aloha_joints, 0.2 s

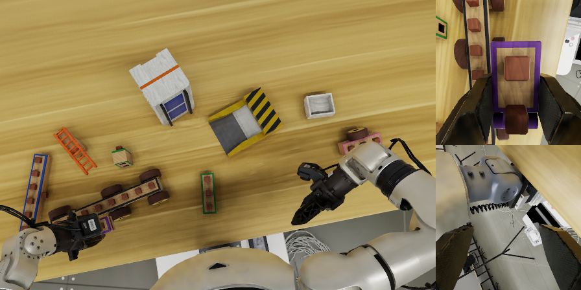R joints -37 -81 70 -4 68 53 68, 103 -176 138, -44 69 -57, 30 -49 -82, 63. L joints 28 92 -11 -14 -24 0 -49, 151 240 106, 7 -41 -91, -98 -19 1, 31. Camera 126 -11 894, 19 -4 -98, -18 -98 0
[0.485, 1.599, -0.193, -0.242, -0.415, -0.003, -0.851, 0.39, -0.642, -1.420, 1.225, -0.065, 1.184, 0.932, 1.181, 0.78]

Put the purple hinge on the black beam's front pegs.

[0.484, 1.597, -0.178, -0.119, -0.410, -0.100, -0.901, 0.00, -0.642, -1.420, 1.225, -0.065, 1.184, 0.932, 1.181, 0.80]
